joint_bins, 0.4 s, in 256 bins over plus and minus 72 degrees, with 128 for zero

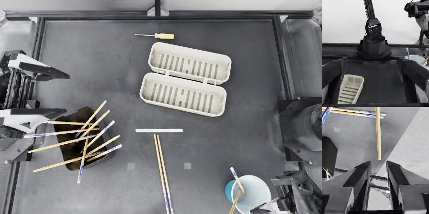R joints 48 -18 26 -24 62 -141, -202 -187 243, -4 49 -87, -96 -27 -11, 16. L joints 0 -54 66 0 -15 -1, 7 168 334, 2 -100 4, -100 -2 2, 57. Camera -123 -4 691, 28 0 -96, 0 -100 0

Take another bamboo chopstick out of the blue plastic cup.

128 128 128 128 128 128 77 128 128 128 128 128 128 255
